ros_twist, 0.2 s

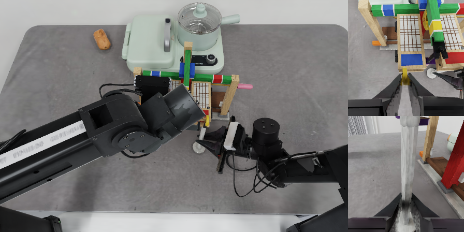R 276 -74 66, 30 90 -30, 95 -32 1, 12. L 253 35 231, 59 -6 -80, -9 -100 1, 6. Camera -2 -1 702, 49 1 -87, 1 -100 0

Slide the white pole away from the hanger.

right_twist: {linear: {x: 0.002, y: 0.000, z: 0.000}, angular: {x: 0.00, y: 0.00, z: 0.00}}
right_gripper: {position: 0.000}
left_twist: {linear: {x: 0.000, y: 0.000, z: 0.000}, angular: {x: -0.01, y: -0.01, z: 0.00}}
left_gripper: {position: 0.000}
